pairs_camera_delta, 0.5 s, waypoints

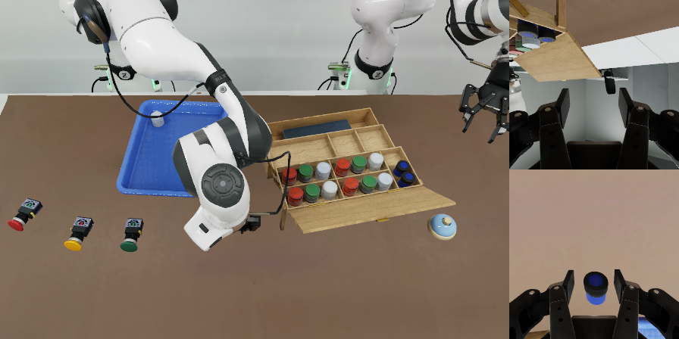R -58 143 948, -1 36 93, -100 -1 -1, 53. L 493 -80 868, -50 86 -11, 84 45 -31, 53. Camera 873, 1 -58 -81

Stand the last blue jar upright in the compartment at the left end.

R: position x=-2 y=-2 z=-1 rotation rx=-0.1 ry=-0.3 rz=-0.4 | L: position x=+1 y=+0 z=+0 rotation rx=+0.1 ry=+0.0 rz=-0.2 grip=-1
